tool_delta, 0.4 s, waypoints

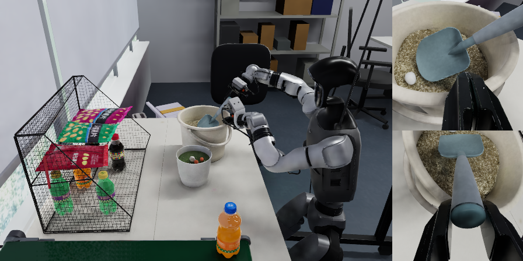R 130 537 1248, -63 68 -38, -76 -44 48, 24. L 113 561 1133, -54 38 75, 81 -2 59, 0. Camera 746, 0 47 88, 100 0 0

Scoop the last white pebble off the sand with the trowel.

R503496512499500500476 L487499502501495501500
